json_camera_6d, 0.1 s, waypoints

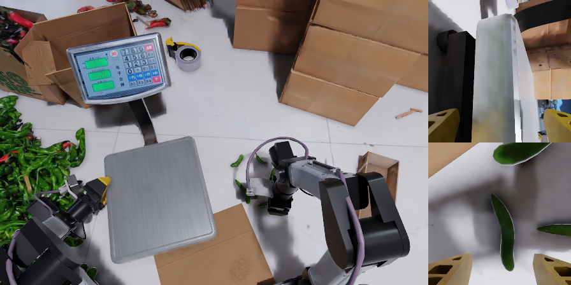R 190 183 843, -5 50 87, 15 -85 50, 49. L -340 136 851, 55 -63 55, 28 -49 -83, 68. Camera 896, -2 -45 -89
{"right": {"position": [0.190, 0.183, 0.843], "rotation": [-0.988, -0.151, 0.035, 0.148, -0.855, 0.497], "gripper": 0.049}, "left": {"position": [-0.340, 0.136, 0.851], "rotation": [-0.788, -0.609, 0.090, 0.281, -0.485, -0.828], "gripper": 0.068}}

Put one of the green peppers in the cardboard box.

{"right": {"position": [0.196, 0.180, 0.834], "rotation": [-0.984, -0.159, 0.078, 0.177, -0.883, 0.435], "gripper": 0.048}, "left": {"position": [-0.340, 0.135, 0.851], "rotation": [-0.784, -0.613, 0.091, 0.279, -0.480, -0.832], "gripper": 0.068}}
